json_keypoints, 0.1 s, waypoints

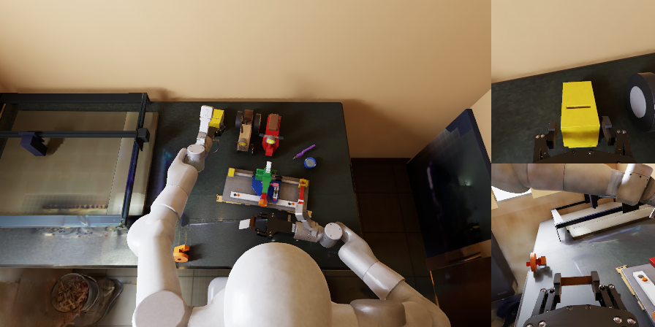R 315 20 108, 16 99 5, 97 -15 -18, 38. L 739 185 54, 85 -16 -50, -18 -98 0, 59. Camera 36 52 1191, 42 0 -91, 0 -100 0
{"right": {"points": [295.5, -98.3, 101.5, 286.9, 24.3, 112.9, 343.0, 15.7, 102.3]}, "left": {"points": [637.1, 203.4, 114.0, 732.3, 145.7, 54.1, 746.5, 223.6, 54.0]}}

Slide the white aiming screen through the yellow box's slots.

{"right": {"points": [295.3, -97.8, 103.0, 305.7, 21.9, 109.8, 325.2, 18.8, 106.3]}, "left": {"points": [639.1, 205.1, 114.7, 738.5, 171.3, 55.0, 743.9, 197.8, 55.1]}}
